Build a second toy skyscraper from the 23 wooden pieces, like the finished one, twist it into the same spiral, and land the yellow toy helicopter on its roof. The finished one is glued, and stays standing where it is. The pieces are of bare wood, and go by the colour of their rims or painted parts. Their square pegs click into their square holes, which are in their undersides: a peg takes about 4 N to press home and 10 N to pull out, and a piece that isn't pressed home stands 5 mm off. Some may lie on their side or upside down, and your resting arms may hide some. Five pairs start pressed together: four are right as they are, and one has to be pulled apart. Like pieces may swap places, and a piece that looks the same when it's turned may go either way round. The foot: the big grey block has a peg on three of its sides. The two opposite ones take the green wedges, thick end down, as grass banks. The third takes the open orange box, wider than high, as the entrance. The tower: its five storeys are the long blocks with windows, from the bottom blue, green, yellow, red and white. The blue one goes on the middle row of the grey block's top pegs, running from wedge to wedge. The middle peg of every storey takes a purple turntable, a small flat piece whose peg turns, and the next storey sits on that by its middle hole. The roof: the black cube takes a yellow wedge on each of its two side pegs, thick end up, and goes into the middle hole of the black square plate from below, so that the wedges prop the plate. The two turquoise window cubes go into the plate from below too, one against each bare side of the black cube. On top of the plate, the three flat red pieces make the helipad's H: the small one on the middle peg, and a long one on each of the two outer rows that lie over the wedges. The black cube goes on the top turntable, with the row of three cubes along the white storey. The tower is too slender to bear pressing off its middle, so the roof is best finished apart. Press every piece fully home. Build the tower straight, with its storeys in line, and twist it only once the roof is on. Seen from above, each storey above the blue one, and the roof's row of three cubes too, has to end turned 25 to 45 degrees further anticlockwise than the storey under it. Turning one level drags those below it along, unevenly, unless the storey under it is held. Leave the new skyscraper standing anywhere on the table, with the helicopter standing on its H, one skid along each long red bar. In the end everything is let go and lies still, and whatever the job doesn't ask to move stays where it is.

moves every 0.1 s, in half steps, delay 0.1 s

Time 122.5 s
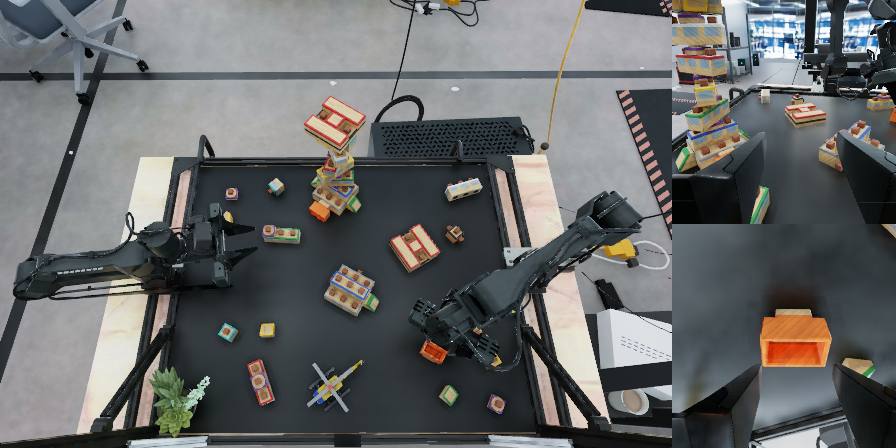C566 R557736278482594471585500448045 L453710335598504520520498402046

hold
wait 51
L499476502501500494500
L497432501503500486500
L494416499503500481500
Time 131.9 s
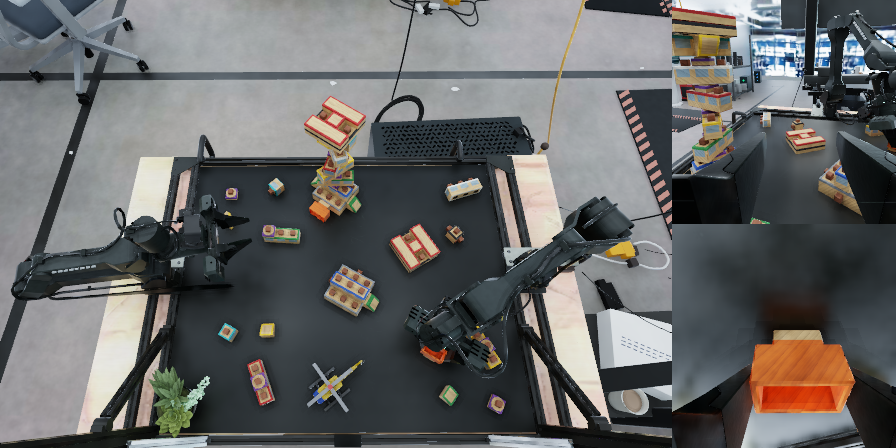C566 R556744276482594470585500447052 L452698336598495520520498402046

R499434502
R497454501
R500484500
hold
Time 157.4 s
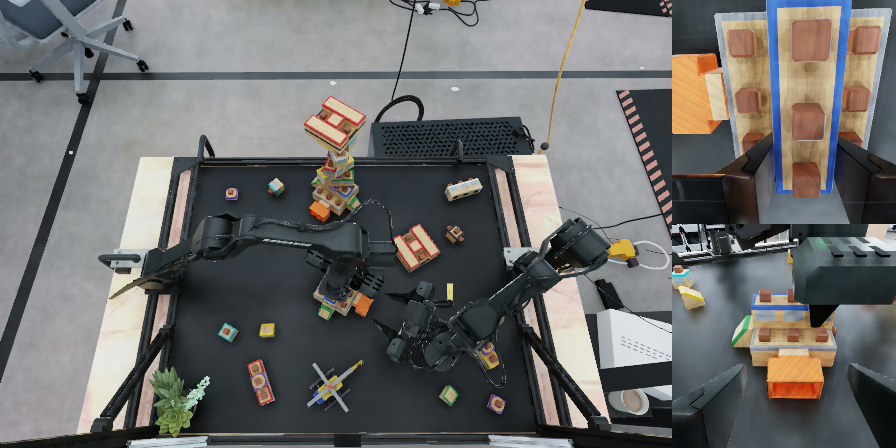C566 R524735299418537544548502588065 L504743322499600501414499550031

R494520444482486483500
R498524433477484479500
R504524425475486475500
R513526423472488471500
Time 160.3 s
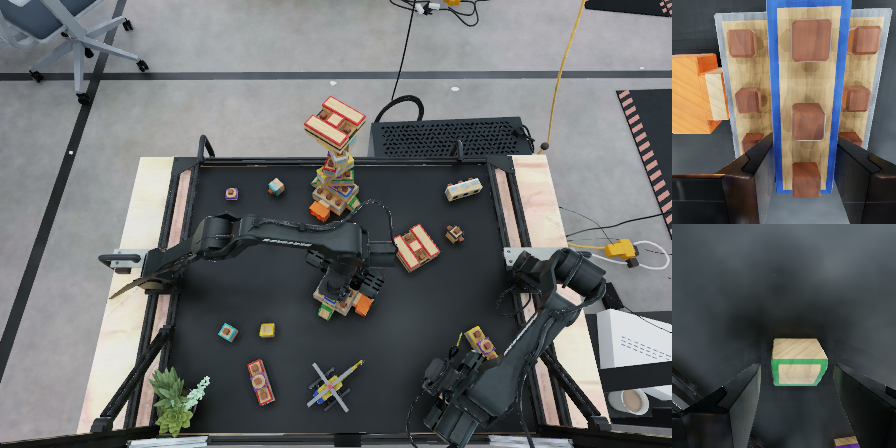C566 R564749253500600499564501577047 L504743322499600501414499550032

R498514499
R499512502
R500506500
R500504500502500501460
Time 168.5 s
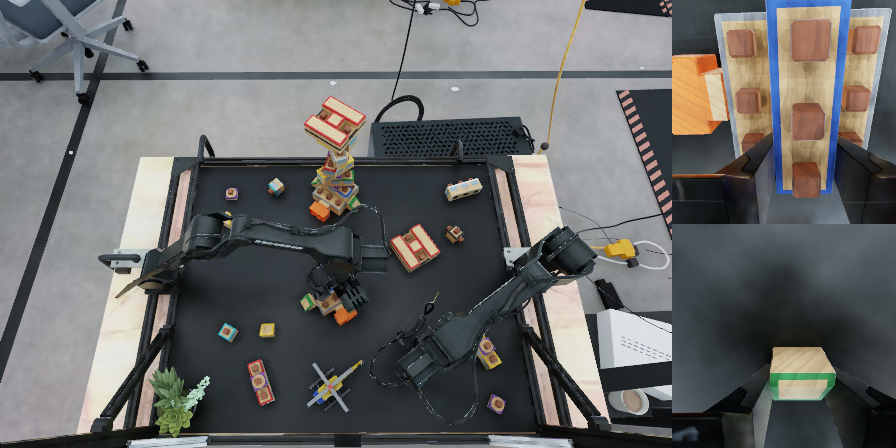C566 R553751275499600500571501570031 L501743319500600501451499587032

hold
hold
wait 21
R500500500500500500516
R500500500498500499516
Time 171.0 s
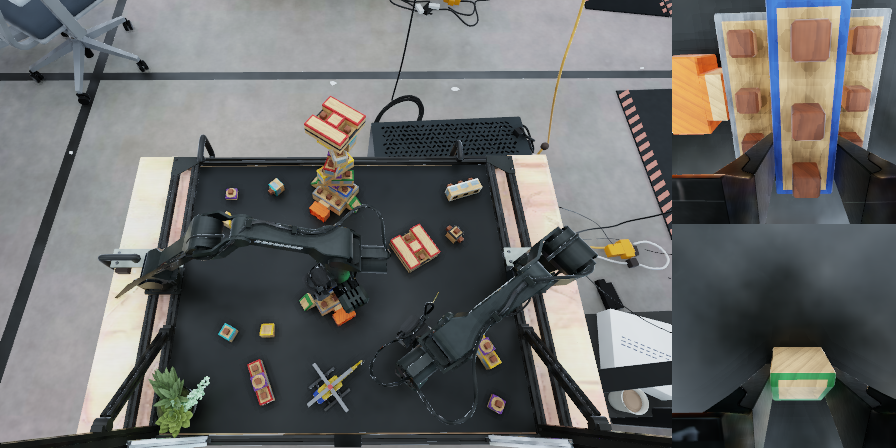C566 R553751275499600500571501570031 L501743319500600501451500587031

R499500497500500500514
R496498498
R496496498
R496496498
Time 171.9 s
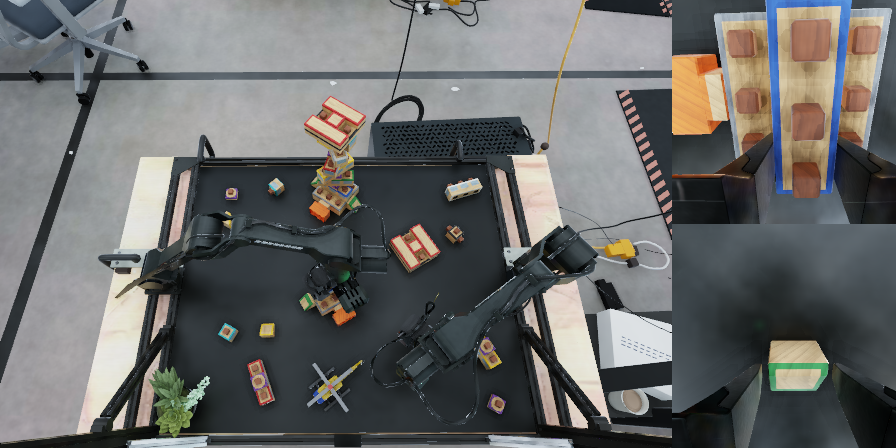C566 R553747275500600500571500570045 L501743319500600501451500587031

R495444497
R496480498
R496496498
R496496498
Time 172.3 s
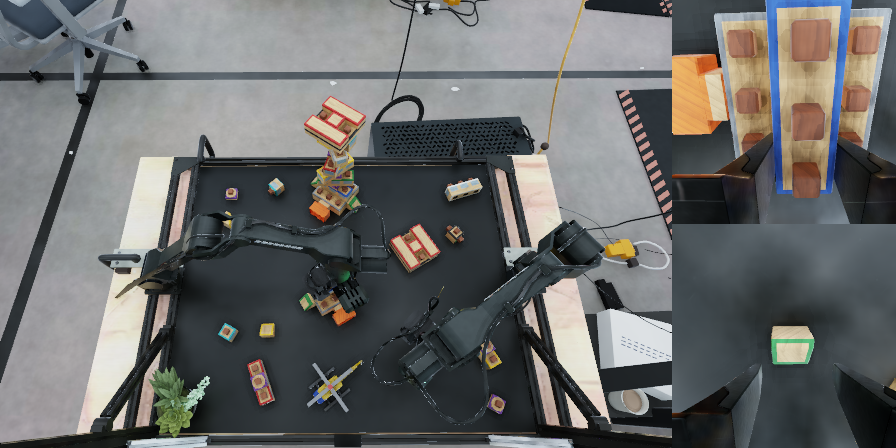C566 R553740275500600500571500570045 L501743319500600501451500587031

R496496498
R496496500
R495496497
R497496496
R496496500
R496496500
R496496498
R496496498
R496496498
R495494497
R494496499
R496496500
R496496498
R497496496
R496496498
R496496498
R496496498500496504500
R496496498501490503500
R496496498501484503500
R496498498501480503500
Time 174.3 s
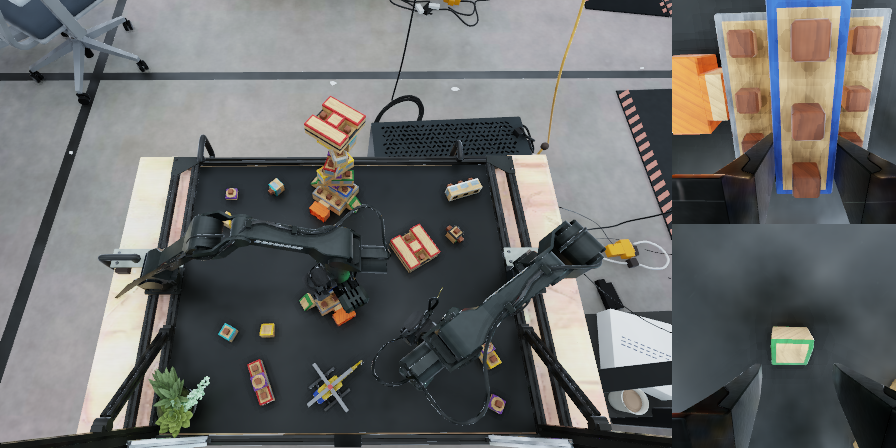C566 R553740276500600501567499574045 L501743319500600501451500587031

R500500500505476503500
R498498499504472505500
R498498499505468503500
R497498501505464503500
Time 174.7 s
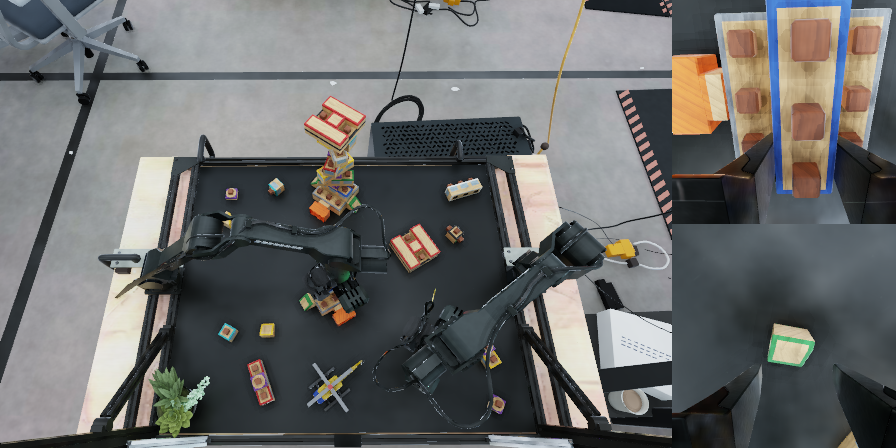C566 R553740276498600503552498585045 L501743319500600501451500587031

R498498499508460502500
R499500497510456503500
R498498499510454503500
R496496498508450502500
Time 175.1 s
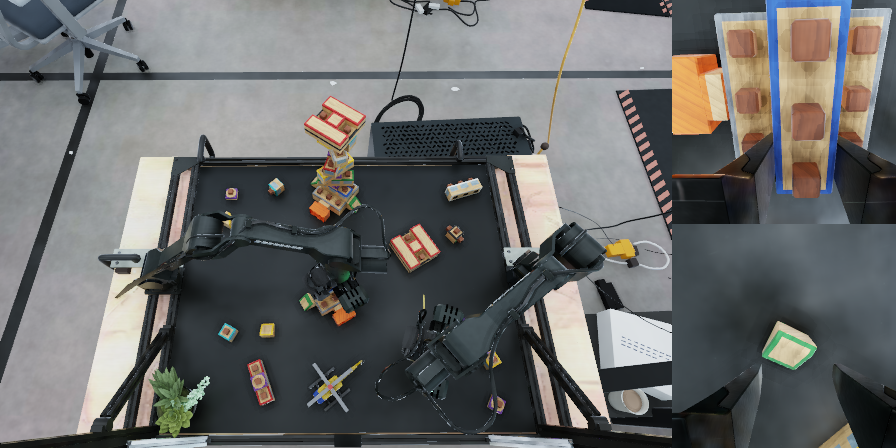C566 R554741276496600508524493597045 L501743319500600501451500587031

R496498498508448502500
R498498499511446501500
R498498499513444500500
R496496498513444500500
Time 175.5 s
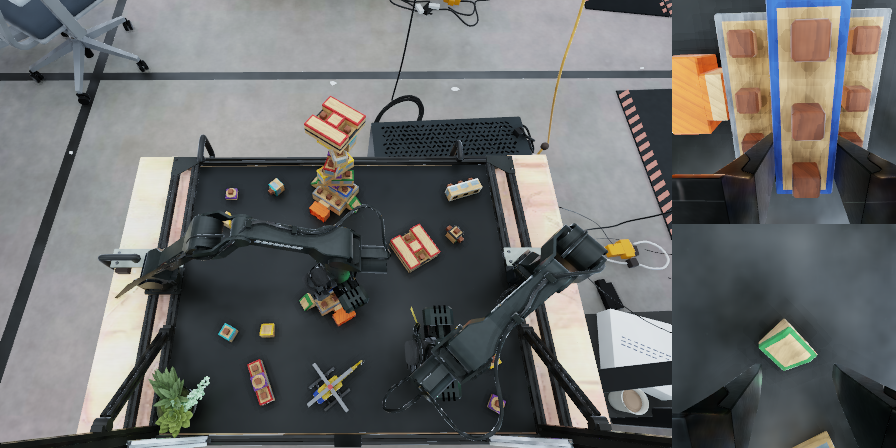C566 R554741276492599514482485597045 L501743319500600501451500587031

R498498499514442499500
R496496498514442499500
R496496498514440499500
R496496498515440497500
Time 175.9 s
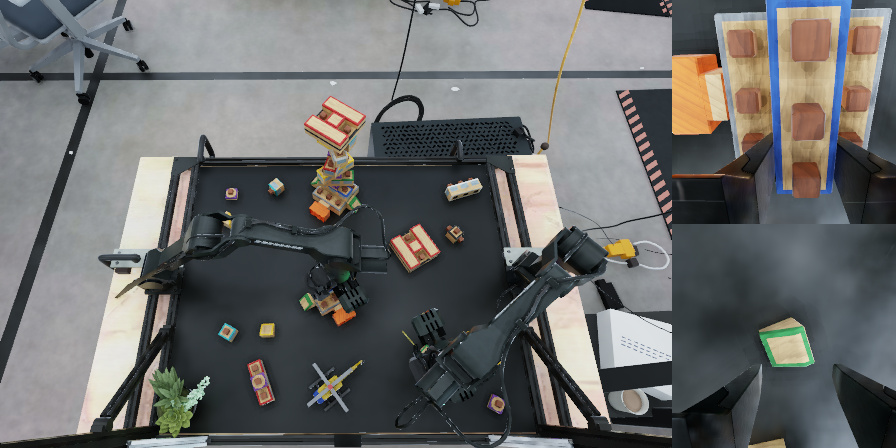C566 R554741276488598518449478583045 L501743319500600501451500587031

R497496496518438496500
R495494497517440498500
R495494497518440496500
R496496498519442494500
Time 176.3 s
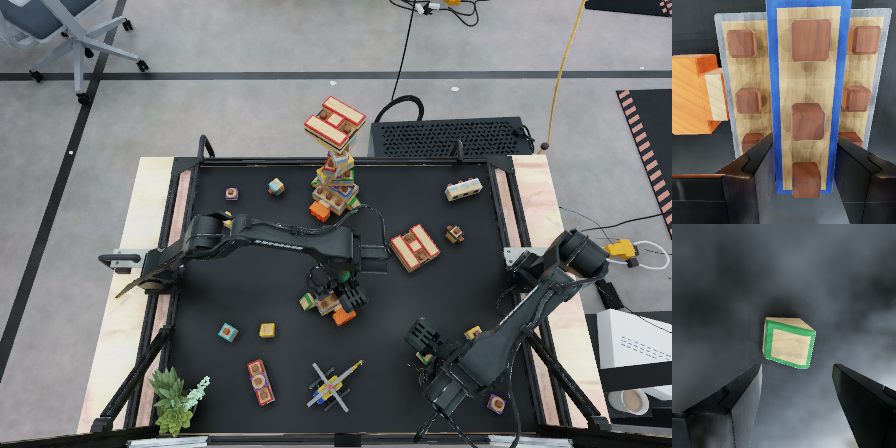C566 R554741276482595524416472547045 L501743319500600501451500587031

R497494496519442494500
R497494496520442493500
R496494495518444492500
R496492495517446493500
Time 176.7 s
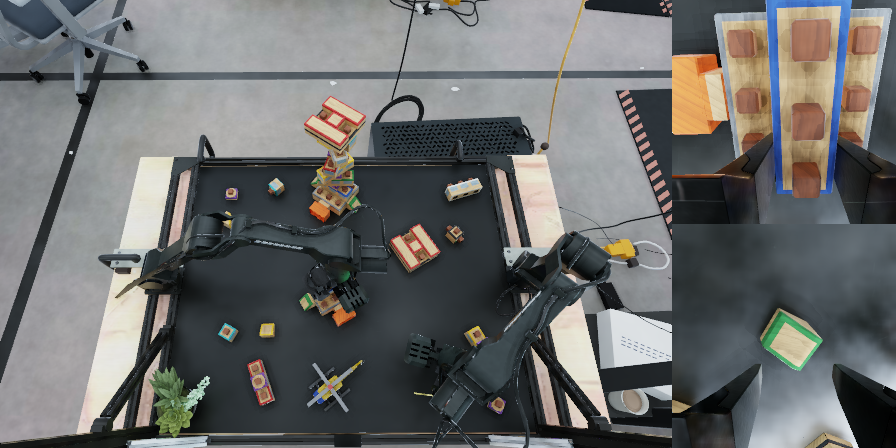C566 R554740276478593528404474512045 L501743319500600501451500587031

R495492497519448494500
R496494495519452494500
R497494496519454494500
R496494495517456493500
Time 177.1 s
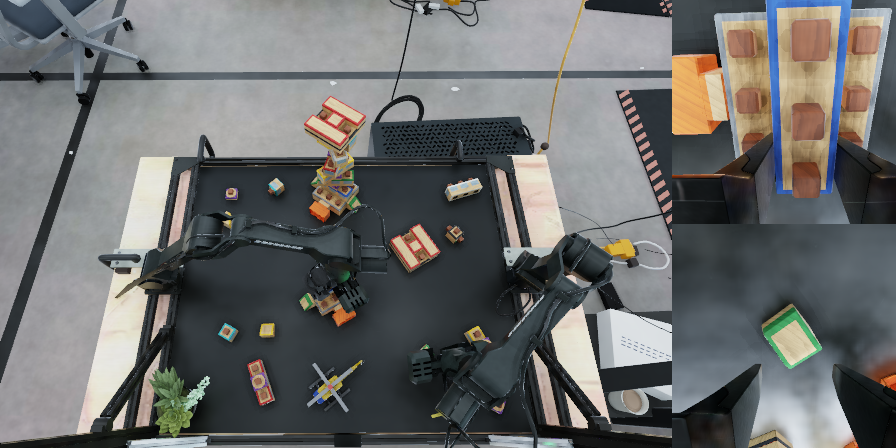C566 R554740276472591532406481471045 L501743319500600501451500587031

R496494495518458492500
R495492493515462492500
R496492495515464494500
R497494494514468496500
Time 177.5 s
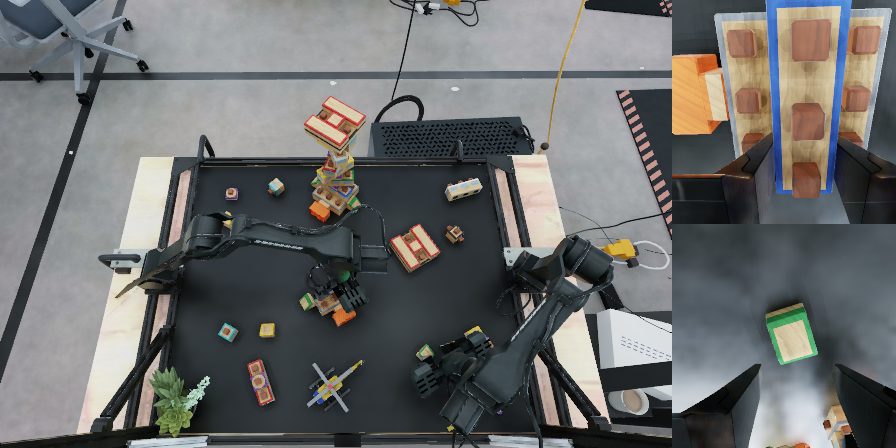C566 R554739276469589534415490449045 L501743319500600501451500587031

R499496497514472496500
R497494496511476497500
R496496495508480498500
R496496495505484498500
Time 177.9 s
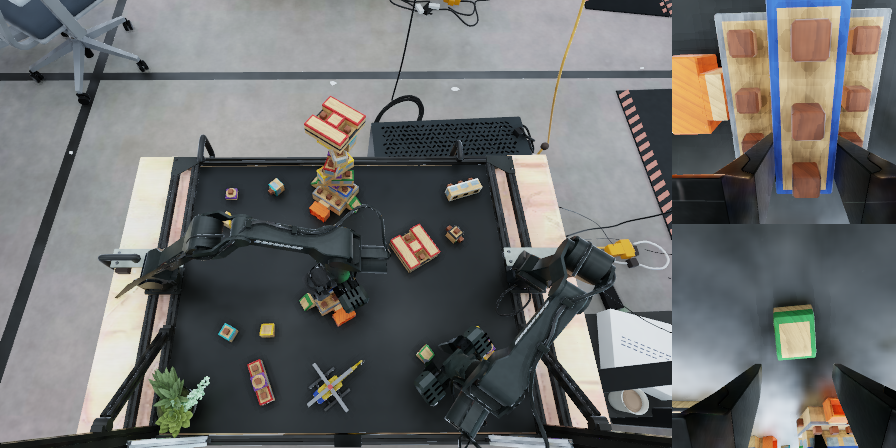C566 R553739275466587535425498434045 L501743319500600501451500587031

R498496499505488498500
R499496497503494499500
R499496497
R496496498
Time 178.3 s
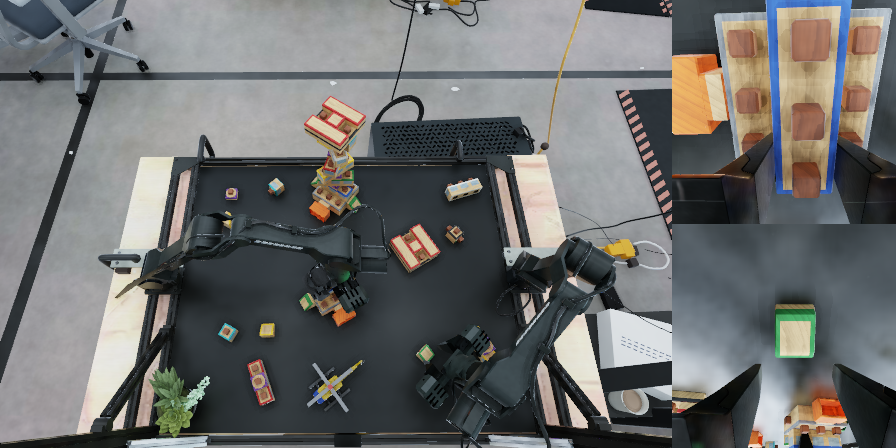C566 R553738275465587536429500430045 L501743319500600501451500587031

R496496498
R497496496
R498496495
R496496495
R496496495
R496496498
hold
hold
R497496496
R499496497
hold
hold
hold
R496496498
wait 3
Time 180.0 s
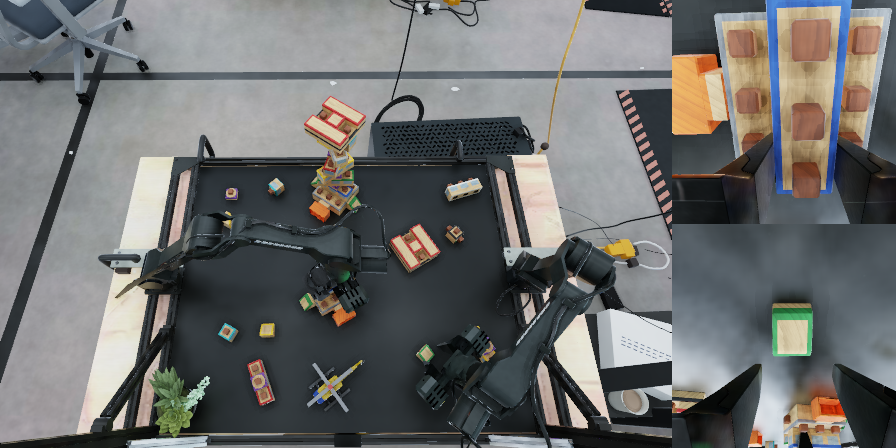C566 R553738275465587535429499430045 L501743319500600501451500587031

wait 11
R496524507
R492546510500498500500
R492554511
R492550507
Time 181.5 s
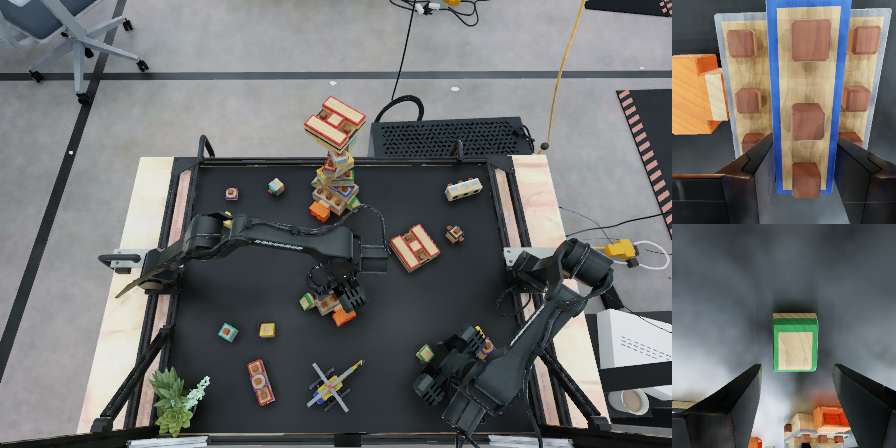C566 R552745276464587535429499429045 L501743319500600501451500587031

R493534505
R495522504
R497512501
R499508502
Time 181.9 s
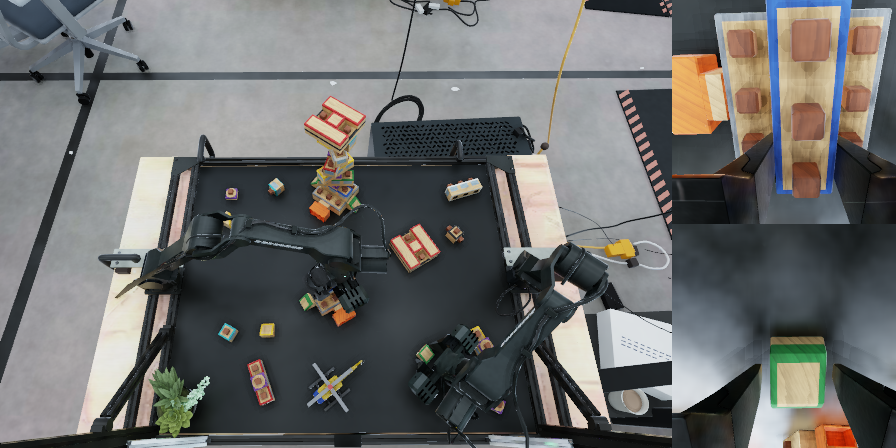C566 R551750277465587535429499430045 L501743319500600501451500587031

R497504501500500500460
R500502500500500500460
R502500501500500500468
R500500500500500500470
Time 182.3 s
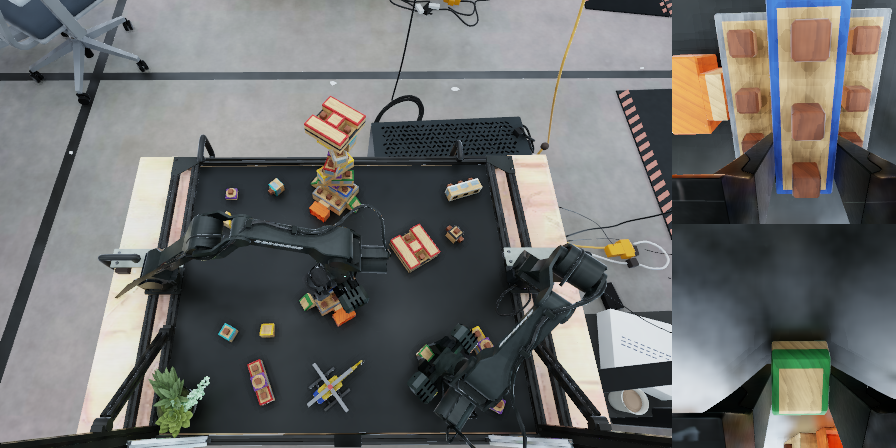C566 R551751277464587535429499429031 L501743319500600501451500587031

R501500498500500500470
R498500499498500499470
R500488500
R500476500
R500452500
R502434501
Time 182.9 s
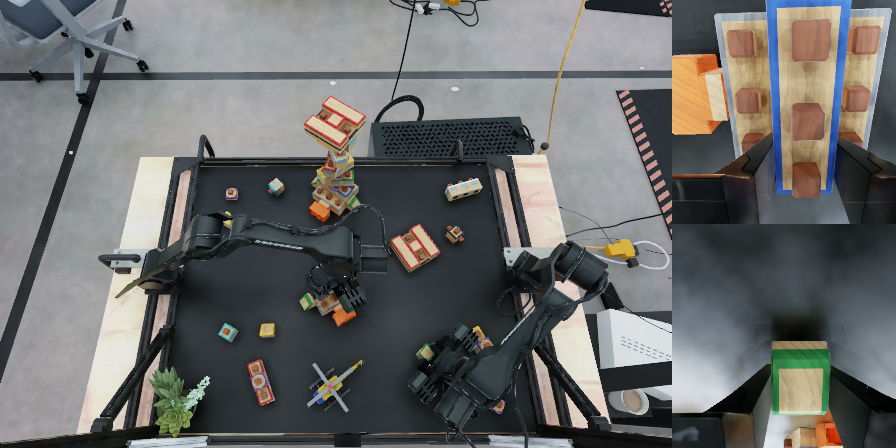C566 R551744277465587535429499430031 L501743319500600501451500587031

R502456501
R501484498
hold
hold
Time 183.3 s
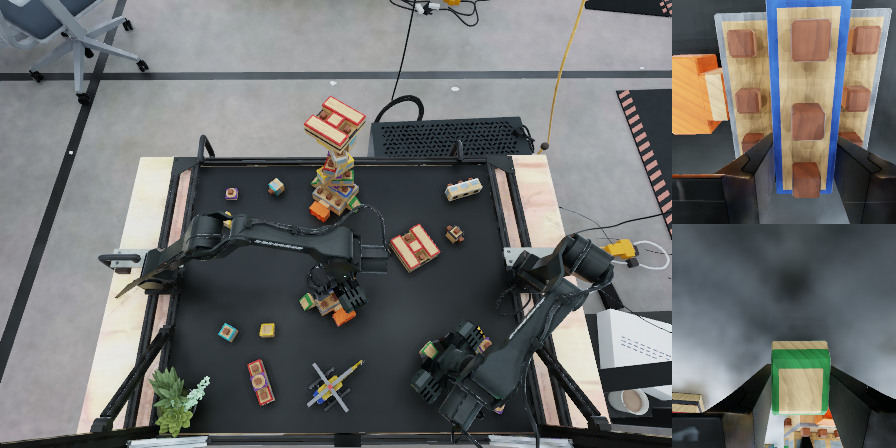C566 R551740277465587535429499430031 L501743319500600501451500587031

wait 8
R487498507495506502490
R455488528479524509490
R422474551463542518490
R403462570455550523490
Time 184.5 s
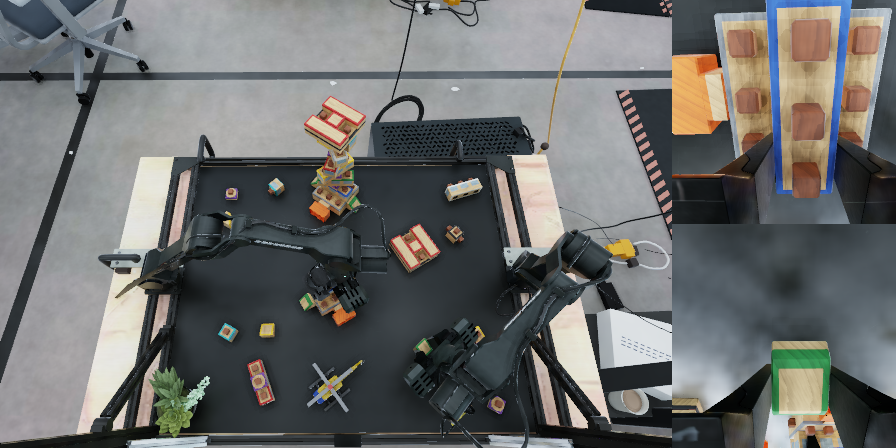C566 R543738282464589529420487441031 L501743319500600501451500587032

R410458574459546525490
R440466556473530520490
R475484525490512510490
R495498504
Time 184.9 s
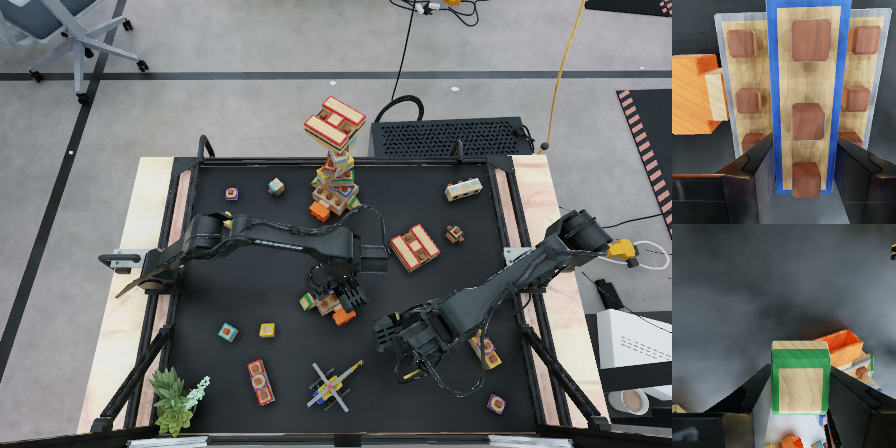C566 R530732293458589520412467466031 L501743319500600501451500587032

hold
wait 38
R502502496498500499490
R501504485488500500490
R504508472478498499490
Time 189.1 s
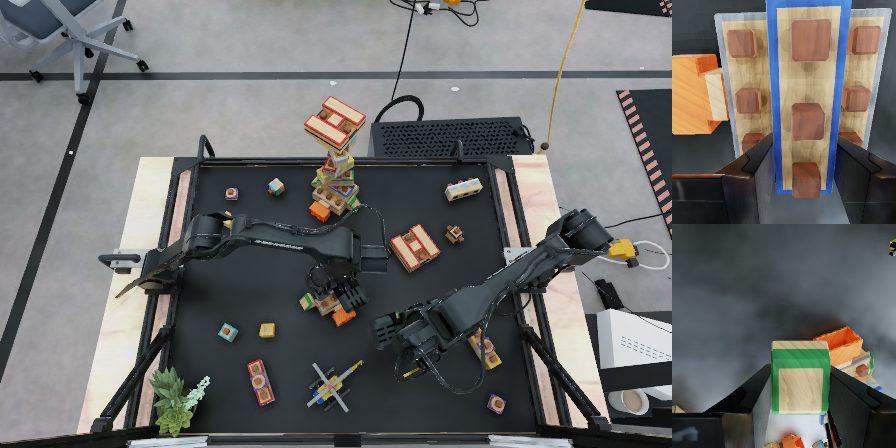C566 R530733291458589516412465467031 L501743319500600500451500587032

R506510460468498501490
R509510450459496500490
R515510440453492499490
R517502432447490501490
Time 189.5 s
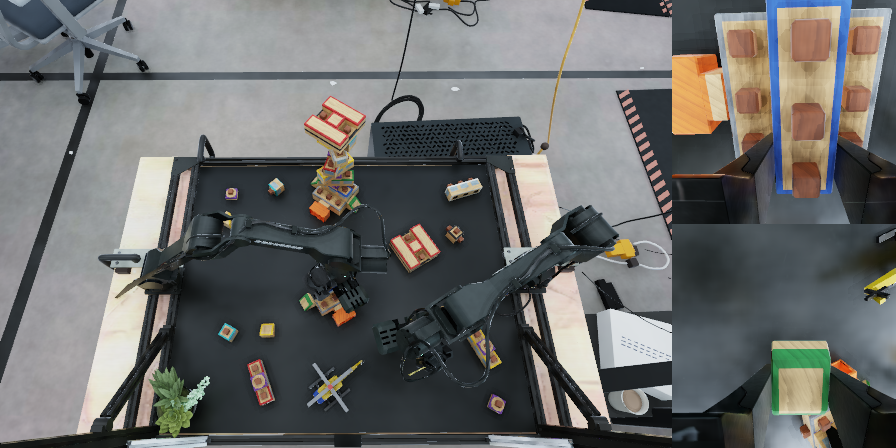C566 R532735282459591492413458474031 L501743319500600500451500587032

R521494427445488500490
R527486426444484499490
R534478430444482499490
R538470434444480499490
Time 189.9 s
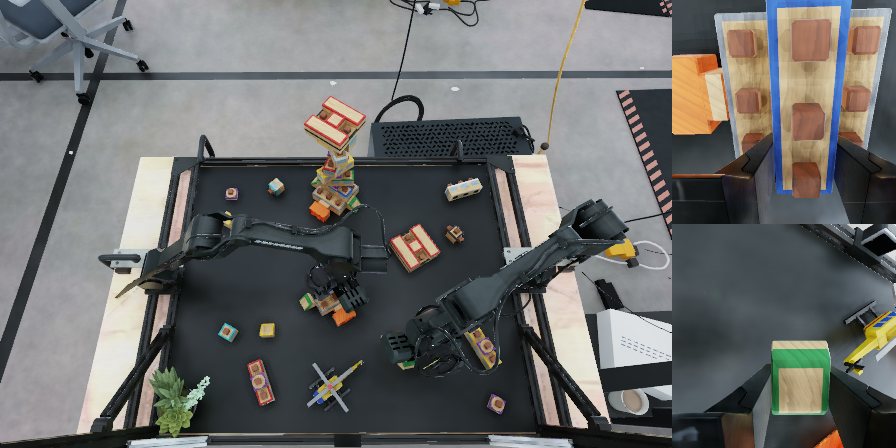C566 R538733268462581455415450484031 L501743319500600500451500587032

R542466441448478499490
R546462450453476499490
R547464460459476500490
R545466468464478499490
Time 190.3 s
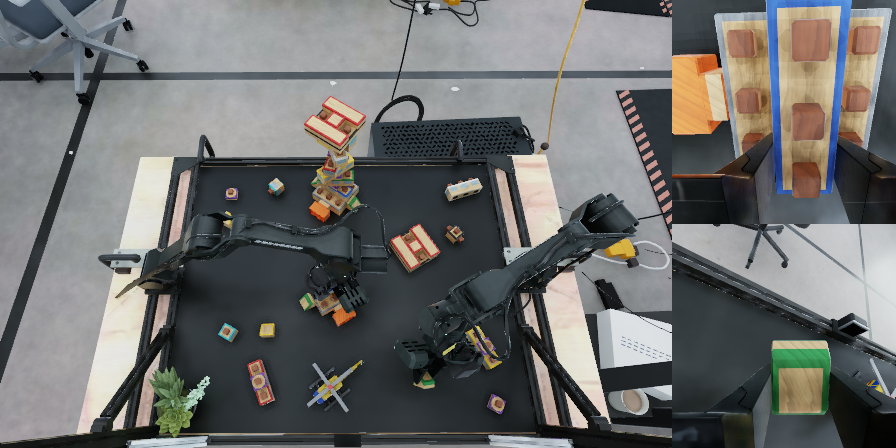C566 R547725257472560425416447489031 L501743319500600500451500587032

R539470478470480500490
R531478485479484500490
R518488492488490500490
R506496497
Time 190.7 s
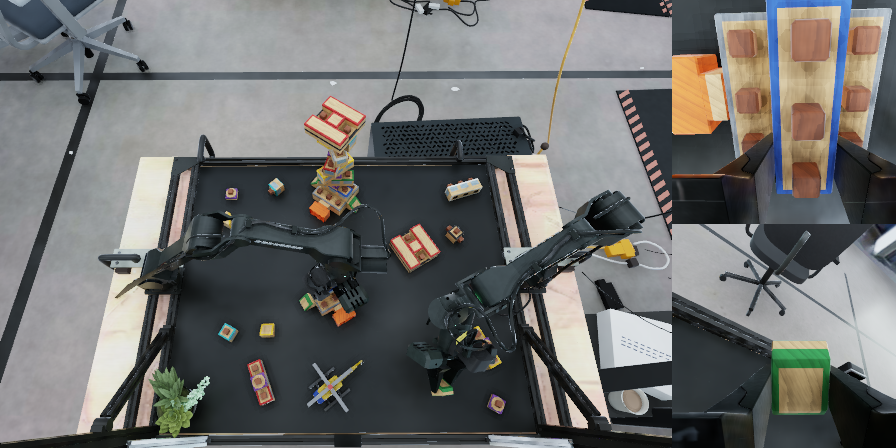C566 R553721254480548414417445488031 L501743319500600500451500587032

hold
hold
hold
hold
hold
R501496498
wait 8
R491506513500508496490
R473526545501524482490
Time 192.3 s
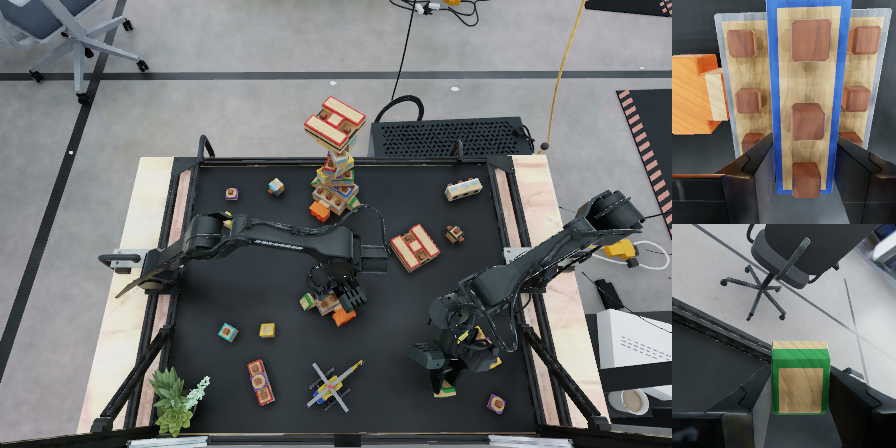C566 R552721254480548414417445489031 L501743319500600500451500587032

R452546588499546468490
R445564622497564455490
R448570645491576450490
R467570648487578449490
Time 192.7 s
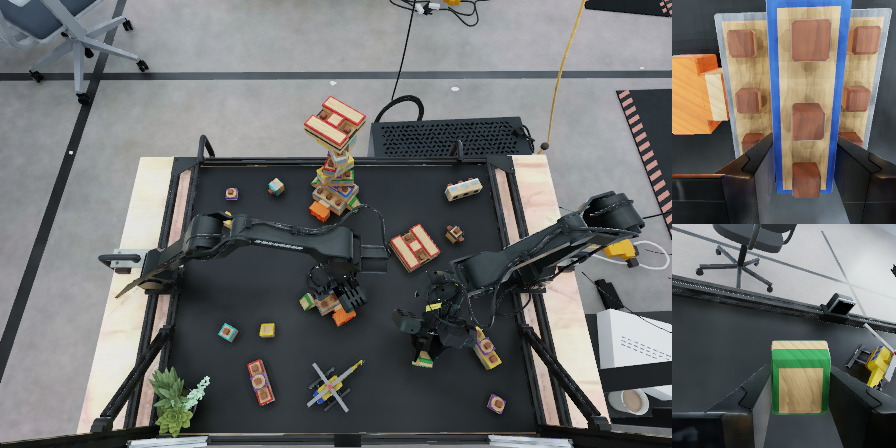C566 R542732277461554426408470527031 L501743319500600500451500587032

R483566636486572454490
R496552607486558463490
R501532569489538478490
R502512526495516493490
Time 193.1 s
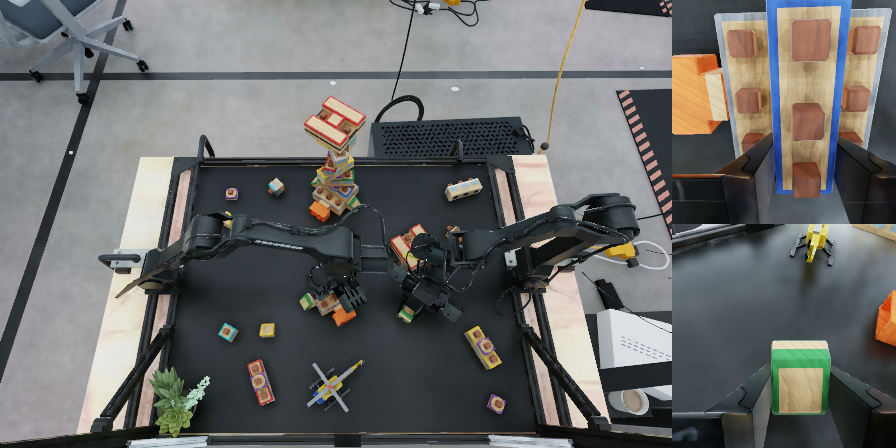C566 R540742299447560440424497565031 L501743319500600500451500587032

R503504504
hold
hold
hold
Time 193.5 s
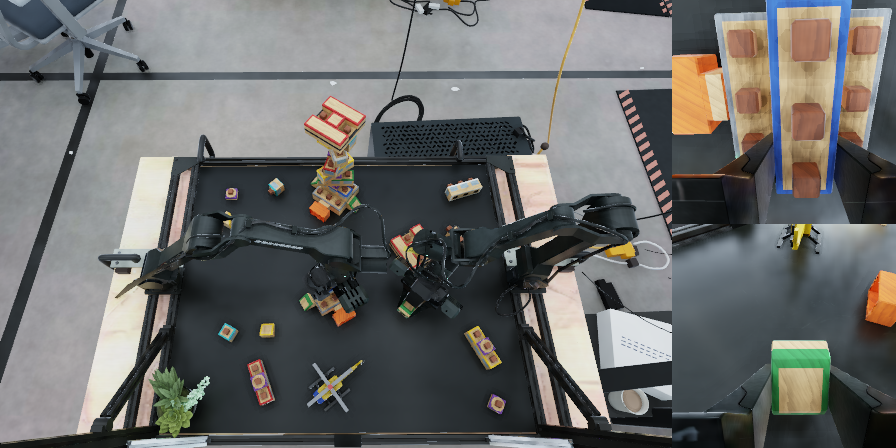C566 R540742299446560441425497566031 L501743319500600500451500587032

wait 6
R485498510498504499490
R450498534496514503490
R406500567492528507490
R384504596487538511490
R387512611486540513490
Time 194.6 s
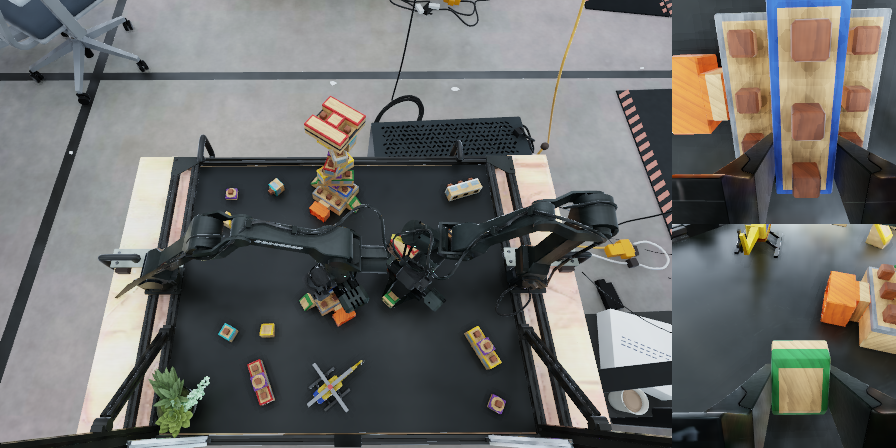C566 R525743311435556448437498577031 L501743319500600500451500587032

R409516603490534510490
R444514570492522507490
R477504530496508503490
R496502507
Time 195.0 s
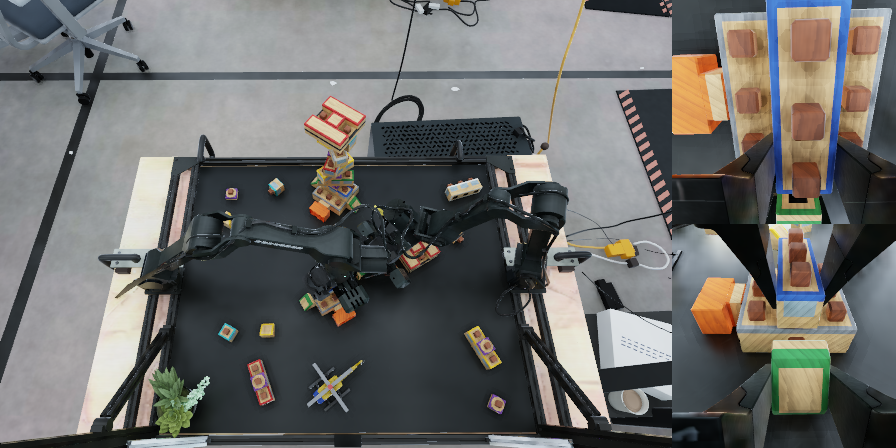C566 R512745326424549457451500587031 L501743319500600500451500587032

hold
hold
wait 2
R492520493501500503490
R485536490
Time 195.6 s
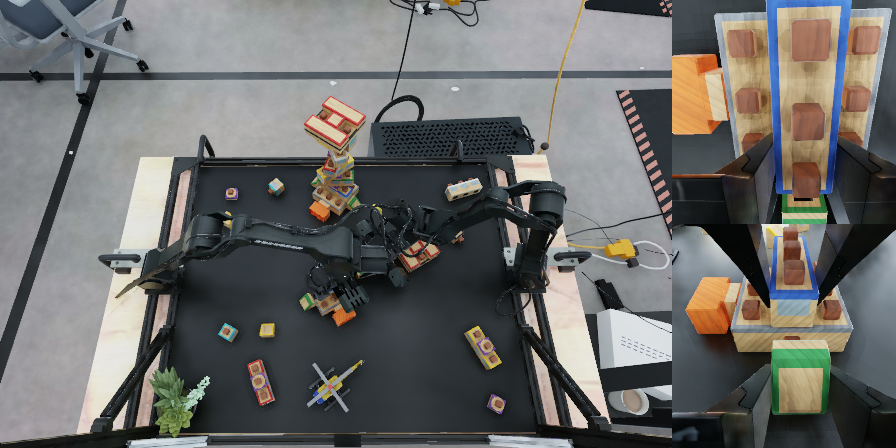C566 R512747325425549457450500587031 L501743319500600500451500587032

R490528492
R495512497
R493502496
R492500498
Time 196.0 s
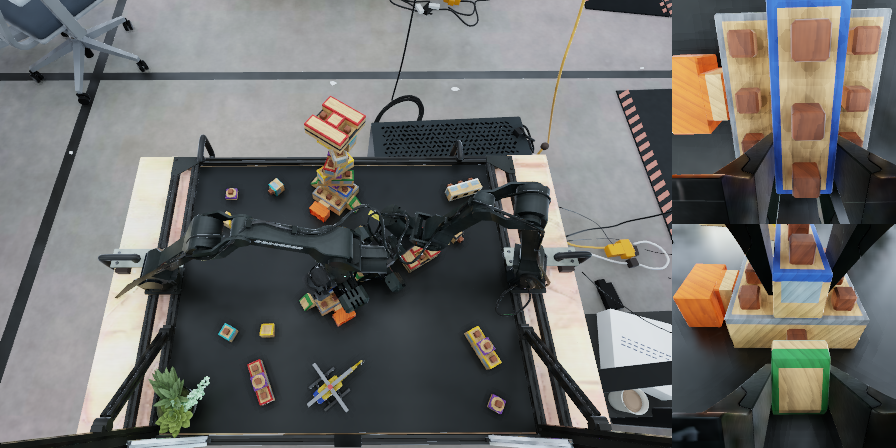C566 R510750324424549457450499587031 L501743319500600500451500587032

R493498496
R492500498
R492500498
R491500495
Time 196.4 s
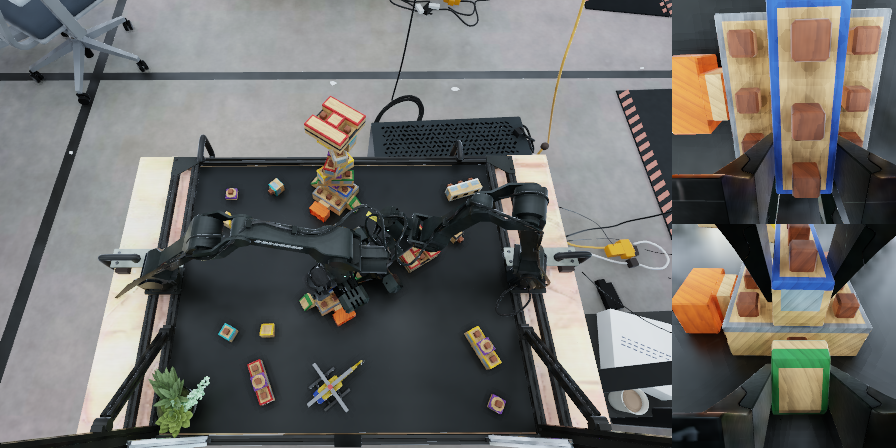C566 R508750323424549457450500587031 L500743319500600500451499587032

R491500495
R490500497
R489498496
R489496496
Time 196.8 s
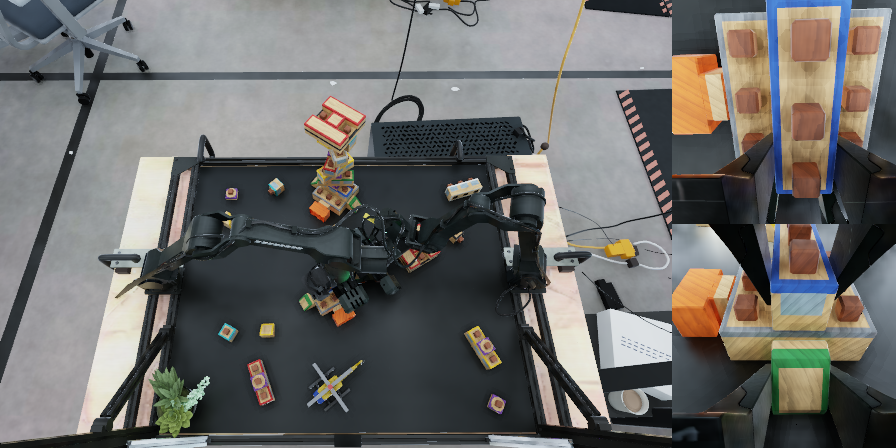C566 R507751322424549457450500587031 L500743319499600500451499587032

R489498494
R489500496
R489498494
R493498496
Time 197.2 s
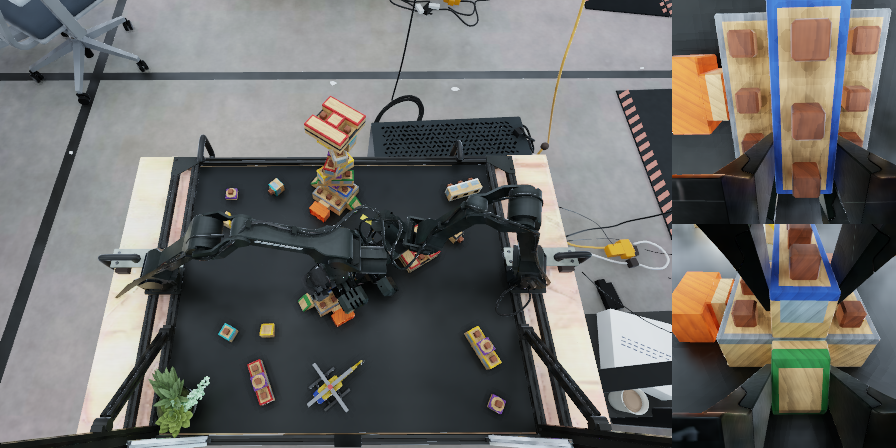C566 R505751321425549457450500587031 L499743319498600500450499587032

R496498495
R494496499
R496498498
L504498502
R500498500
R504498502
R504496502
R503498504
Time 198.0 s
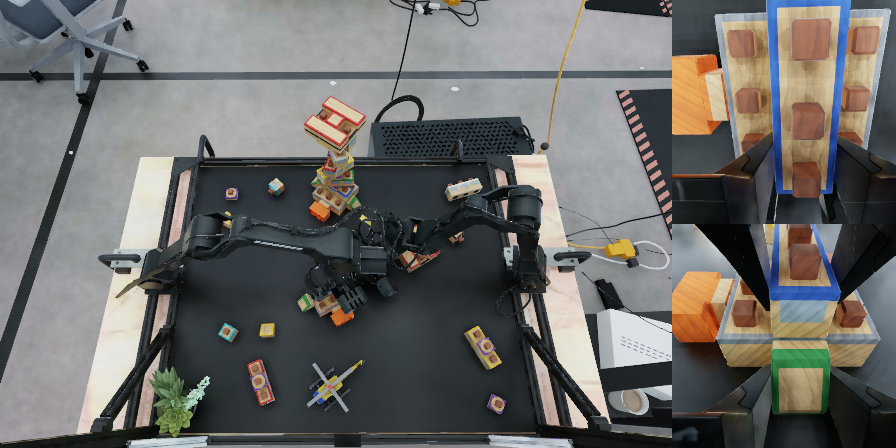C566 R505751321425549457450500587031 L500743319499600500451499587032

R504500502
hold
hold
hold
